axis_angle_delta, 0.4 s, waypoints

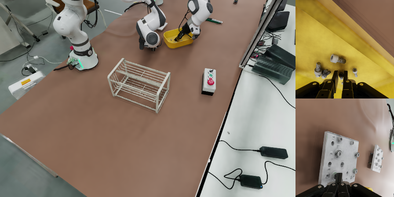R 339 -144 56, -34 69 -64, -28 58 77, 0. L 450 38 19, -54 -4 -84, 8 -100 0, 14. Camera 861 -1133 869, -30 51 -81, 87 50 -1

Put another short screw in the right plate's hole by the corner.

right gripper: 0.0
left position: 0.0 0.0 -0.1; rotation: 0.28 0.28 0.92 0.6; gripper: 0.0
